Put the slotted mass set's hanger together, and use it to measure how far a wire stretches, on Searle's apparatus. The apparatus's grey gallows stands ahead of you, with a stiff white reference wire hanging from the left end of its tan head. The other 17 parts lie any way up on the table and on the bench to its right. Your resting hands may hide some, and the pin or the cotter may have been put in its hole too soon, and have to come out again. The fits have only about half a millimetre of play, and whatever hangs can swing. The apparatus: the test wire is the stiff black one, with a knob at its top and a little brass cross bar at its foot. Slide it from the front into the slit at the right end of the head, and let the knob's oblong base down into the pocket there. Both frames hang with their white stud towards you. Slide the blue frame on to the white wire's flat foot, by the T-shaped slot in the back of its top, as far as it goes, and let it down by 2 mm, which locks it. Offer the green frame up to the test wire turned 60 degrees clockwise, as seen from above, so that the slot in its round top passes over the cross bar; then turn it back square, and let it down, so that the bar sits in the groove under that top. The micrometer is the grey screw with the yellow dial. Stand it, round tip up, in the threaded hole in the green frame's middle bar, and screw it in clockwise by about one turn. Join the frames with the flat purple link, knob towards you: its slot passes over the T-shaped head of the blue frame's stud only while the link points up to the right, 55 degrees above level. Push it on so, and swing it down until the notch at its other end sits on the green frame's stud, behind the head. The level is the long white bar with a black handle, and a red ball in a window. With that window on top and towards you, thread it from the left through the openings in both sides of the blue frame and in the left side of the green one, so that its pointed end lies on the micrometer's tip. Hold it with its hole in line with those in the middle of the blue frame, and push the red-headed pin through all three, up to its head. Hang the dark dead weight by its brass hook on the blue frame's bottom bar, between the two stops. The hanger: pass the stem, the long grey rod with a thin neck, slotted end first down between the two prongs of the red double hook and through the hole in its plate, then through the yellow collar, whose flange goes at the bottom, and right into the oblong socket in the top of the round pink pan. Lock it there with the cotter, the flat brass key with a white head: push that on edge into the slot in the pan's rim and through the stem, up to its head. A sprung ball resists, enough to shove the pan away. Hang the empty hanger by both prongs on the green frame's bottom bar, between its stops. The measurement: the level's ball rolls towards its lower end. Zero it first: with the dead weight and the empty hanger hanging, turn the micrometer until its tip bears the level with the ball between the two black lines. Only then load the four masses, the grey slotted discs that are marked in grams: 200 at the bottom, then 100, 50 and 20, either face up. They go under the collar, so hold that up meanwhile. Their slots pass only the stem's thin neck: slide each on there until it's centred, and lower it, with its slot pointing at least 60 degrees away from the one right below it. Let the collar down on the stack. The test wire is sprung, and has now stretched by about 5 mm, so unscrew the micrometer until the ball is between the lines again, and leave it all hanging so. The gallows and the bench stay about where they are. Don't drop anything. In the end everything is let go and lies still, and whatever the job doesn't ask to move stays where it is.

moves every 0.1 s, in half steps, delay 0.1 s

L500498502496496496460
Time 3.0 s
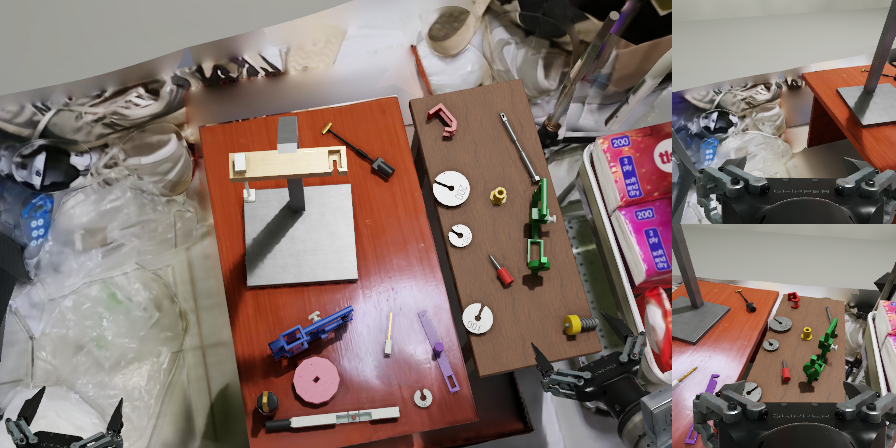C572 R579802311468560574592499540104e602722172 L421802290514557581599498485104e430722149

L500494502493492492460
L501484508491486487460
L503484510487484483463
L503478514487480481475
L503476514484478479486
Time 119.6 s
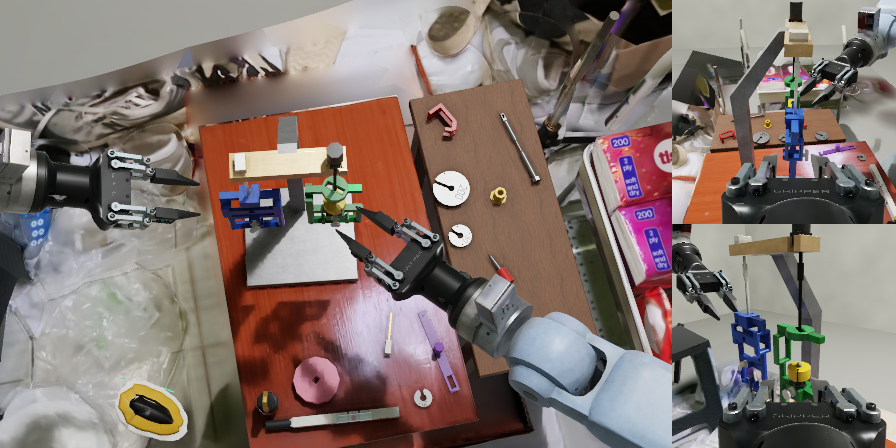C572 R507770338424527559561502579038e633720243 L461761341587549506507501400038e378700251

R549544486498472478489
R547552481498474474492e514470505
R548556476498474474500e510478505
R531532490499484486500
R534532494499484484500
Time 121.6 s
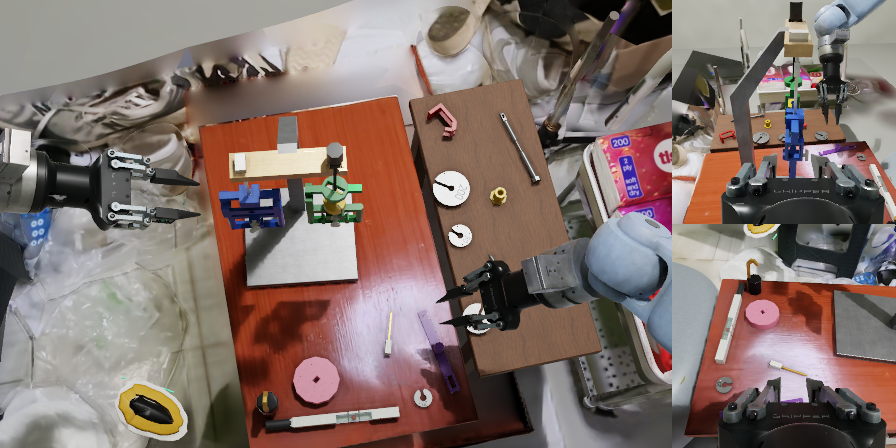C572 R539810316438578494482494598028e635710256 L461761341587549506507501400038e378700251

R537544479499476480500e485520513
R523530488499484486500e489518509
R514526493499490490500
R515534489499490488500
R511536485497490490500
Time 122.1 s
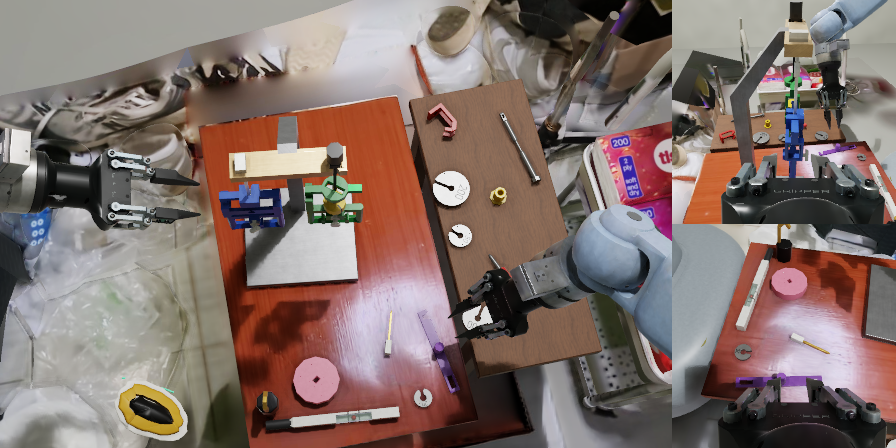C572 R544818312450585485467498595028e633714258 L461761341587549506507501400038e378700251

R509528489497490492500
R504522496500496496500
R496516500
R496516498
R494514498
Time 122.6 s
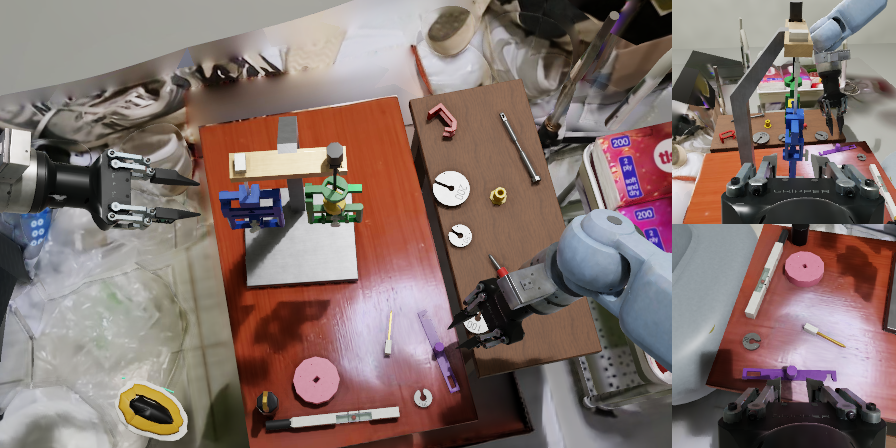C572 R545824309454587482463500593028e630717260 L461761341587549506507501400038e378700251

R496514496
R496514498
R498514498
R500508500
R502504500
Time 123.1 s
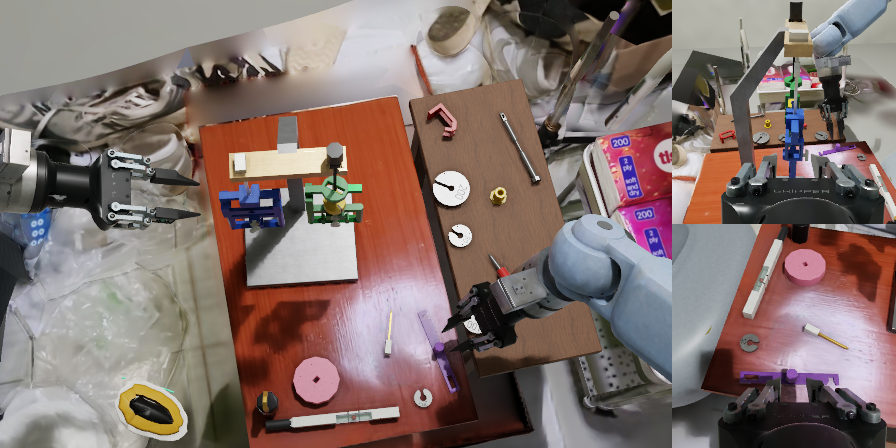C572 R543827309454587482463500593028e629719260 L461761341587549506507501400038e378700251

hold
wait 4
R494512496
R488522495498502500500
R487522491
R496512496
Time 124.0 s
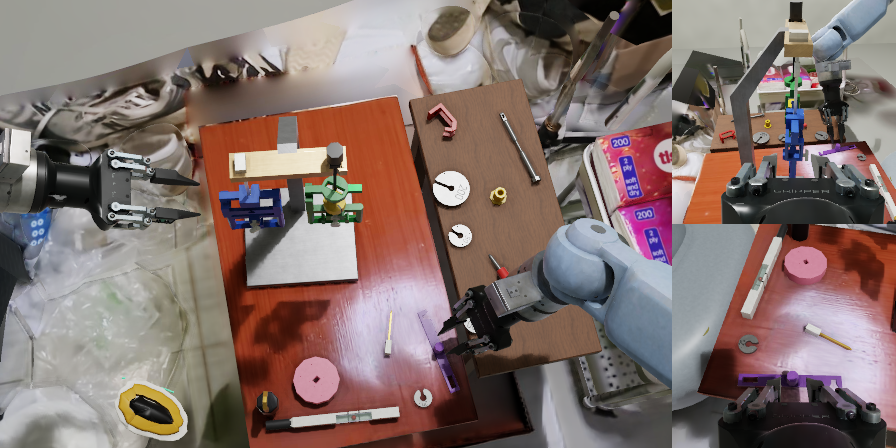C572 R541830308454587481463501593028e628721261 L461761341587549506507501400038e378700251

R498510498
R496512498500502500500
R494514496
R496514496
R494514496
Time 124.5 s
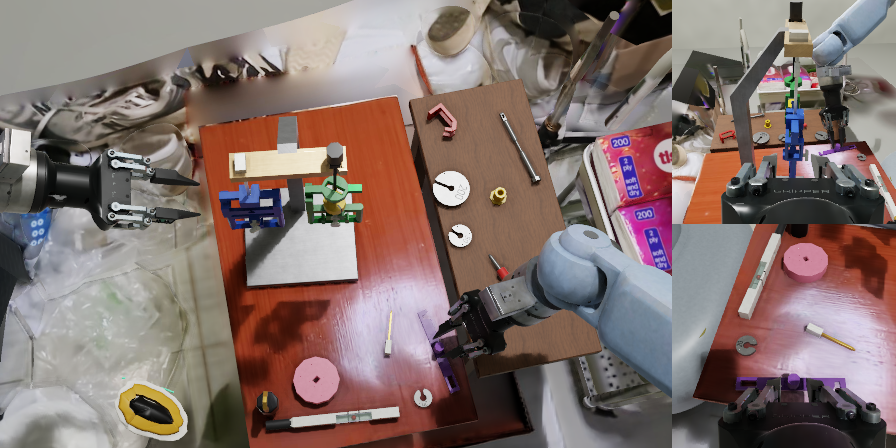C572 R540834307454587482464501593028e626723261 L461761341587549506507501400038e378700251

R496512496
R498506498
hold
hold
hold
R500500502500500500473
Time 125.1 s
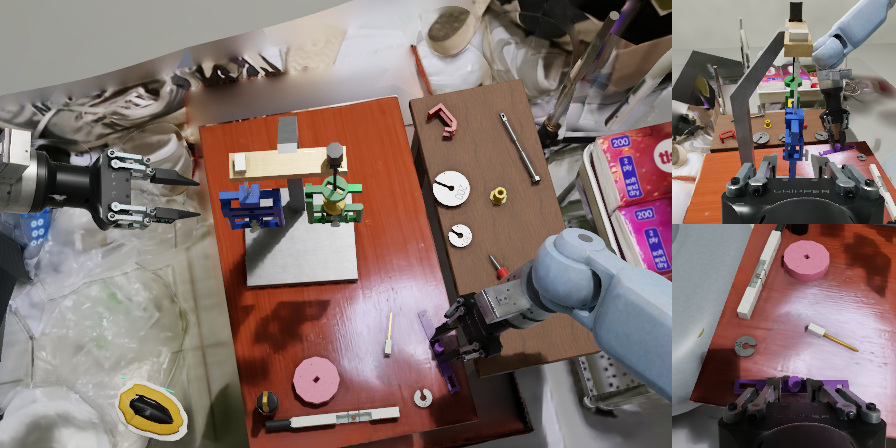C572 R539835307454587482464501593028e625724261 L461761341587549506507501400038e378700251

R500500500500500500473
R500498500500500500483
R500498500500500500488
R500498500500500500488
R500498500500500500488
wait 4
R500480500
R500462500
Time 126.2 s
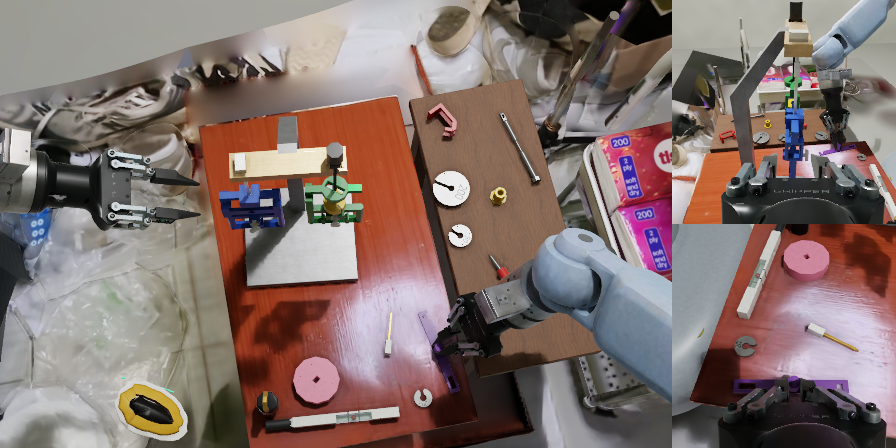C572 R539835307454587481465501594013e626723260 L461761341587549506507501400038e378700251

R502448506500506500490
R502444506500514502490
R510464505500526502490
R514484503500534500490
R518494499500536500490
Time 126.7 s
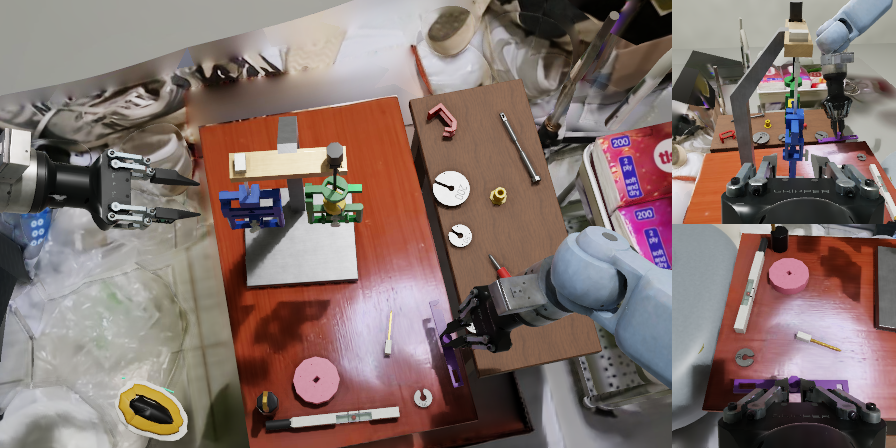C572 R542824308452587488479501598013e632717257 L461761341587549506507501400038e378700251

R516492501500536500490
R516494501500536500490
R512492503500538500490
R512494503500538500490
R508494505500536500490e509494463
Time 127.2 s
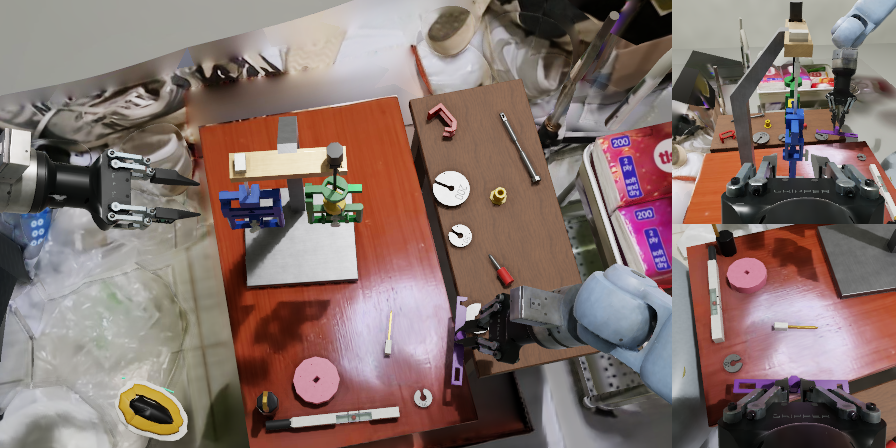C572 R546823310451587506514501599013e637711248 L461761341587549506507501400038e378700251

R506494506500536500490e505500466
R503492508500536500490
R502494506500538500490
R500492506500538500490
R496494500500536500490
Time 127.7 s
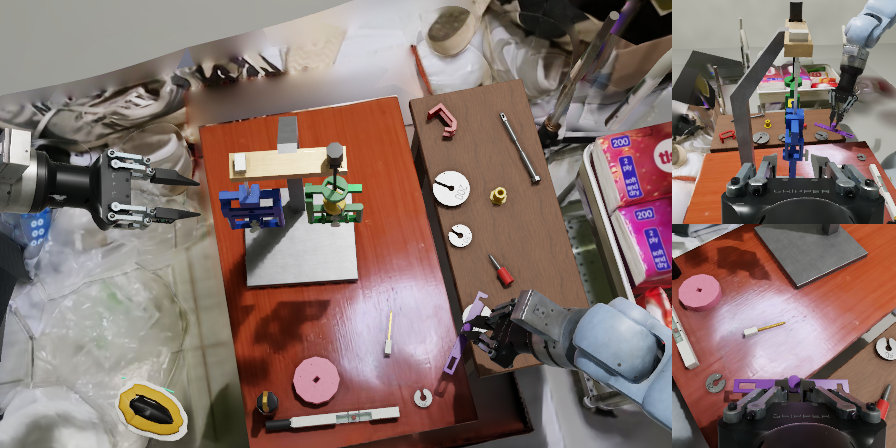C572 R549821313457587523548501588013e638711240 L461761341587549506507501400038e378700251

R490492501502536502490
R486492499500538502490
R482494501500538502490e487526483
R469496512500536502490e475544492
R459502517500536500490
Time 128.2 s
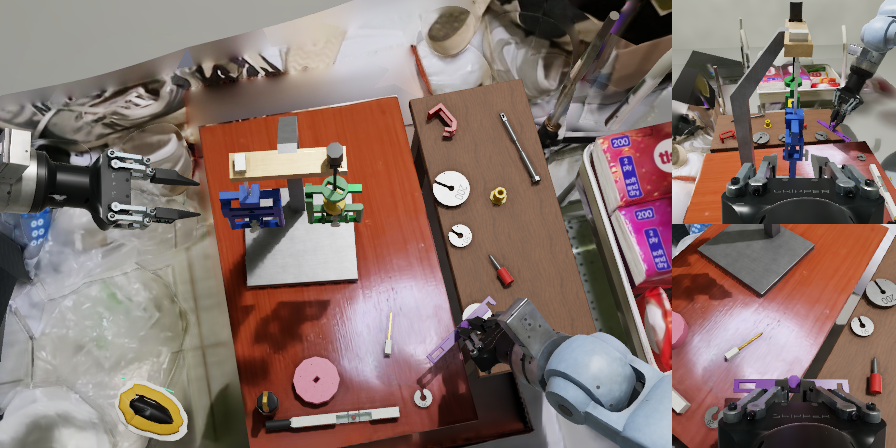C572 R547820314467587537575501566013e635717234 L461761341587549506507501400038e378700251

R444508526500536502490
R438512533500536502490e428592503
R462510527500524502490e460548523
R460510529502518500490
R454518535502524498490
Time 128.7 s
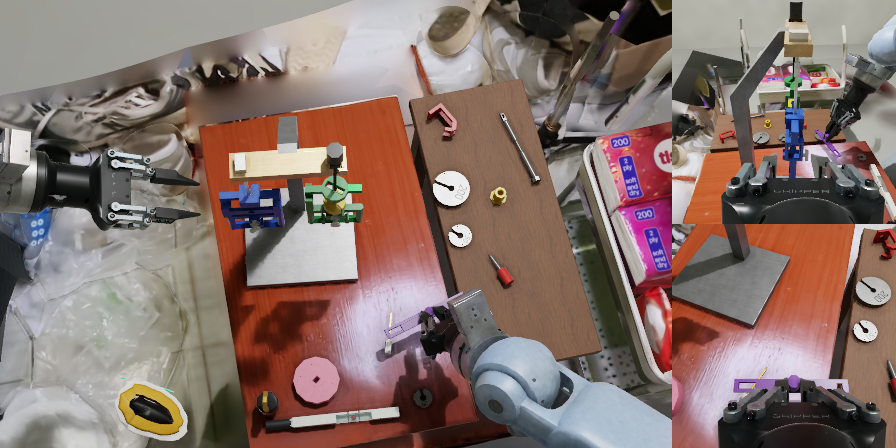C572 R536823322480587545591500541013e620737234 L461761341587549506507501400038e378700251

R436520531498524502490e426564528
R450522530498522500490e441544540
R462518533502518498490
R463518521500514500490
R473518516500512500490e470514532
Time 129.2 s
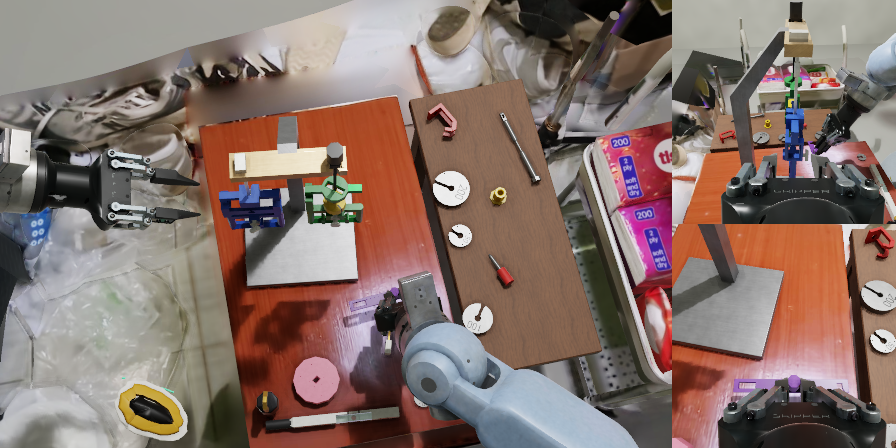C572 R523826328487587548597501525013e606748239 L461761341587549506507501400038e378700251

R481512515500510500490e487502541
R493514511
R498518504
R500520500e508490527
R498518500e511488535
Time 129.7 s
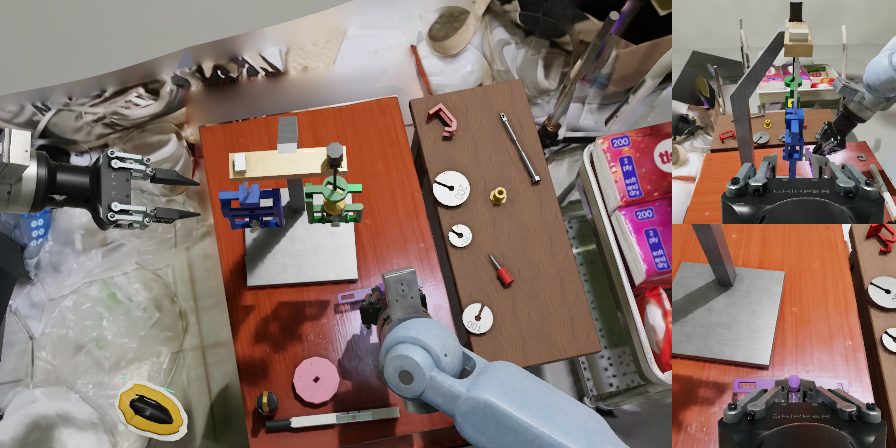C572 R520830330489587548598501519013e602750244 L461761341587549506507501400038e378700251

R502516506
R500518500
R500514500
R500506500e503494518
Re505492518
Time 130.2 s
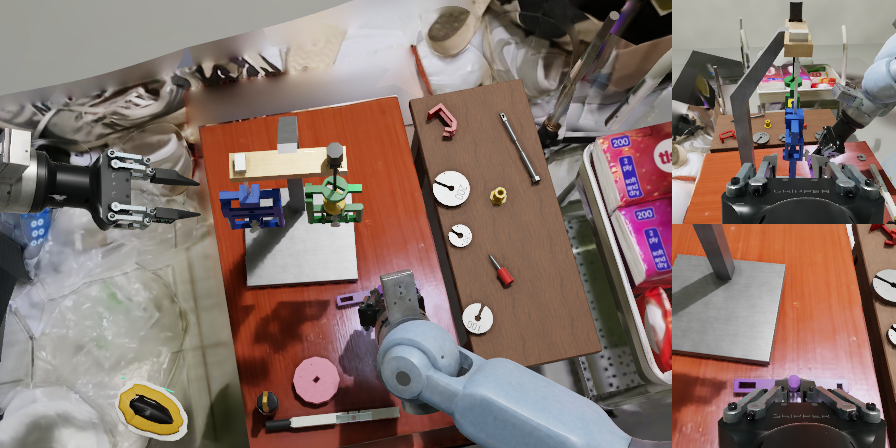C572 R519833330489587548598501519013e603749248 L461761341587549506507501400038e378700251

R502500504
hold
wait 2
R500506500
R498510500500502498490
R498514500
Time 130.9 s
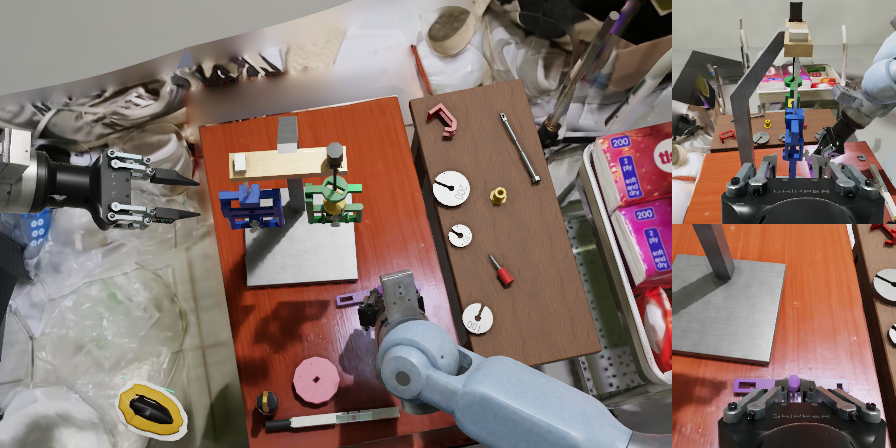C572 R520834330490587548598501519013e604748250 L461761341587549506507501400038e378700251

R498514502e499496518
R500508502e503494518
R500500500
R500500500
hold
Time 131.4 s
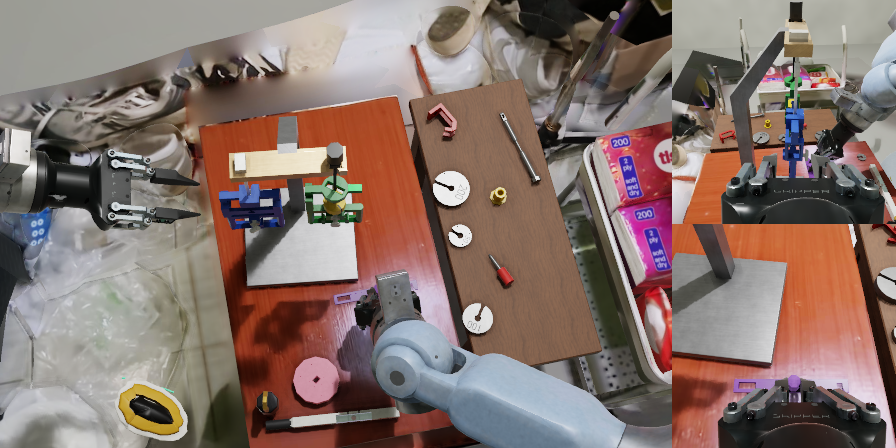C572 R519835331491587549598500518013e603748253 L461761341587549506507501400038e378700251

hold
R500502500500500500515
R500502500500500500515
R500500500500500500512
hold
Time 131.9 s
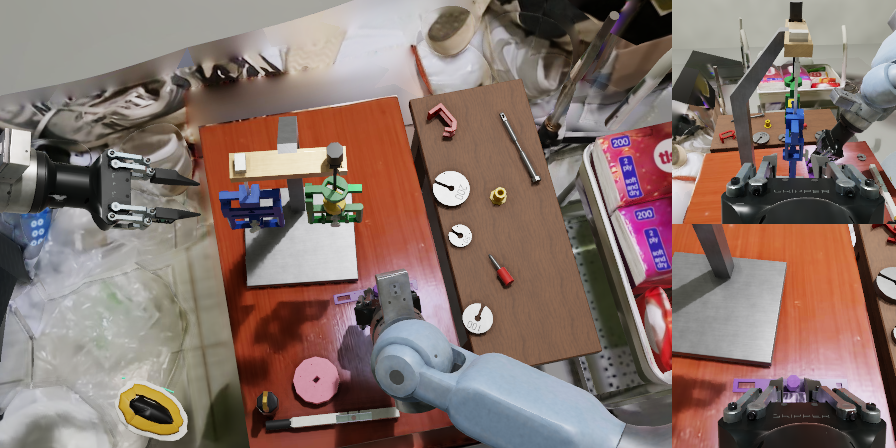C572 R519835331491587548598500518026e603748253 L461761341587549506507501400038e378700251

hold
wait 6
R501484490
R503468480
R497456482507496508500
R489452493511494513500
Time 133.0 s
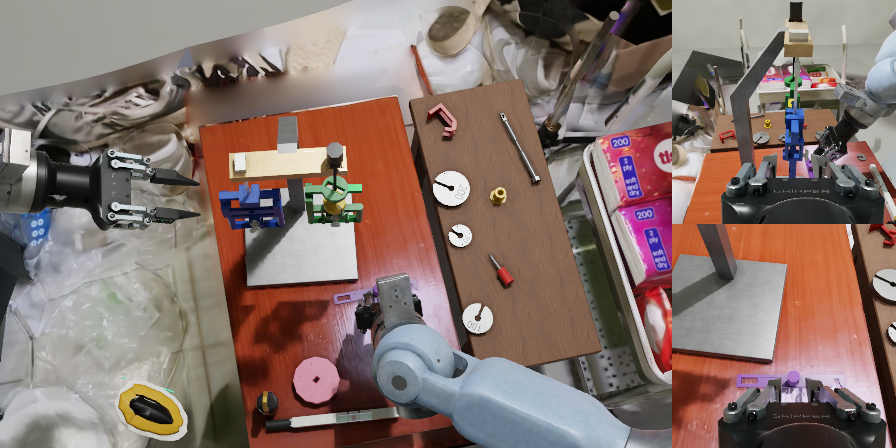C572 R519831329490586549598501519026e605747252 L461761341587549506507501400038e378700251

R484462507517490519500
R473468520524486524500e540472493
R480476522524484522500
R478474522524482520500
R482472525521480518500
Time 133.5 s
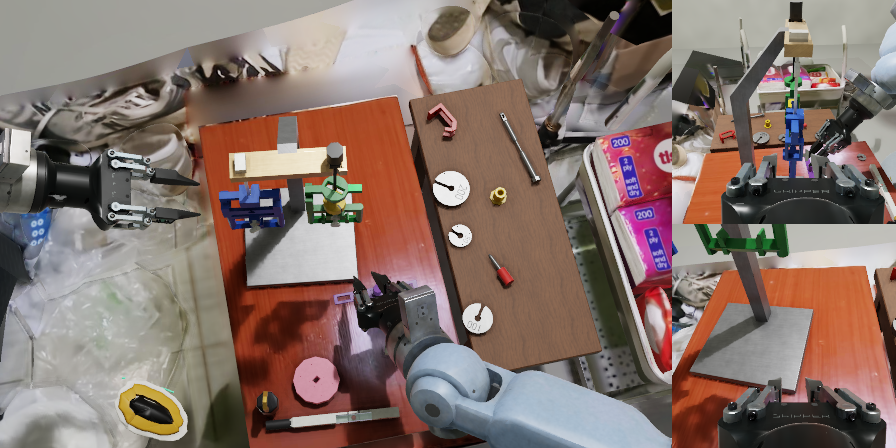C572 R512821334467571562594515532026e615740250 L461761341587549506507501400038e378700251

R482470527519476517500
R487466535521472510500
R489462535521470509500
R492466529517470507500
R494470525516468505500
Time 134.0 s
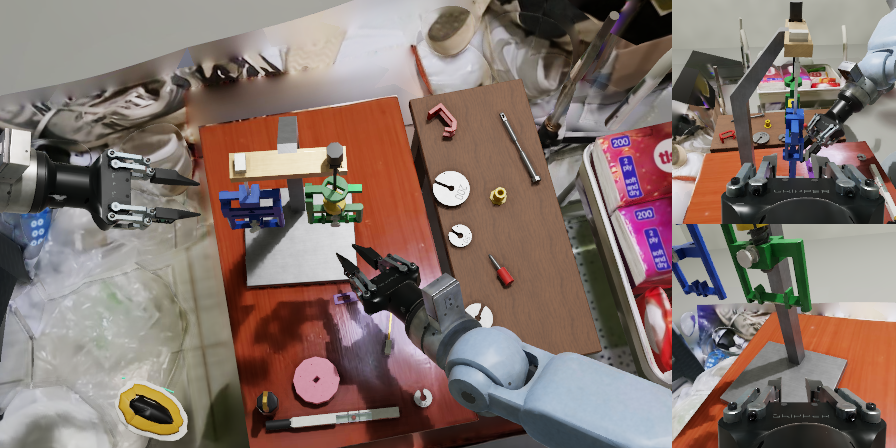C572 R505811340443554562580519557026e621733253 L461761341587549506507501400038e378700251

R493476517514466503500
R497484510512466501500
R500492500512466501500e507486514
R502498494510464499500e503490512
R509508491508466497500
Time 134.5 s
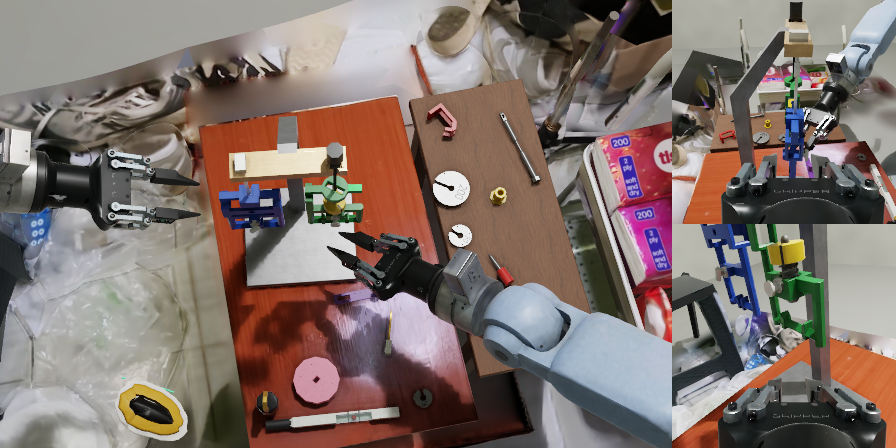C572 R502805340423545545555514582026e623728258 L461761341587549506507501400038e378700251

R516510495510466495500
R525526488508464495500
R531534490506464496500
R541546491506466494500
R546552493506466494500
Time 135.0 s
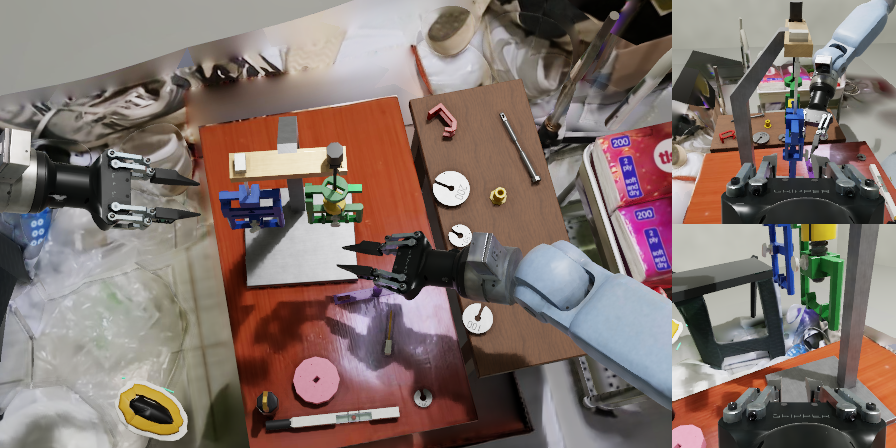C572 R505809336412544519524507597026e622726264 L461761341587549506507501400038e378700251

R554560492506468494500
R556560498506472494500
R548550498504480494500
R540540501502484494500
R534536498502484496500
